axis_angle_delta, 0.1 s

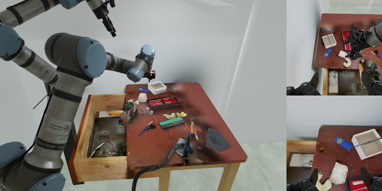R 523 314 142, -4 55 -84, 100 3 -2, 87. L 373 371 426, 47 0 -88, 0 -100 0, 88. Camera 386 -820 742, 11 84 -53, 99 -12 1

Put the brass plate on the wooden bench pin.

right position: -4.8 7.4 -7.6; rotation: 0.21 -0.07 0.98 11.7; gripper: 8.8
